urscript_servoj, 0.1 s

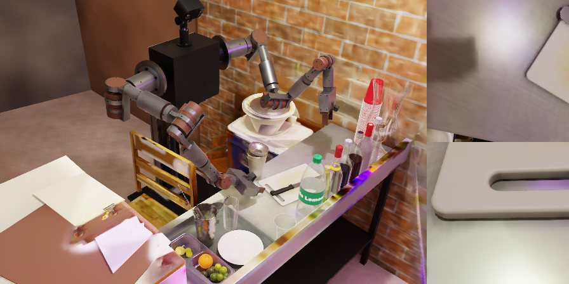R joints -6 86 -59 -66 89 -28 22, 588 -36 34, 17 83 -53, 97 -23 -5, 72. L joints -141 -105 78 -101 21 135 -14, 655 379 235, 22 -9 -97, 29 -94 15, 72. Torso joints 581. Base. Camera 1511 -1209 1283, -59 57 -56, 70 72 0
servoj([-0.1045, 1.5083, -1.0294, -1.1558, 1.5456, -0.4816, 0.3795]) # right
rq_move(1) # right
servoj([-2.4593, -1.8276, 1.3553, -1.7713, 0.3749, 2.3549, -0.2484]) # left
rq_move(0) # left
set_torso([0.581])
set_base([0.000, 0.000, 0.0000])

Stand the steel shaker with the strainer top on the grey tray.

servoj([-0.1626, 1.5085, -1.0662, -1.1475, 1.5590, -0.6479, 0.3000]) # right
set_base([0.000, 0.000, -0.0002])
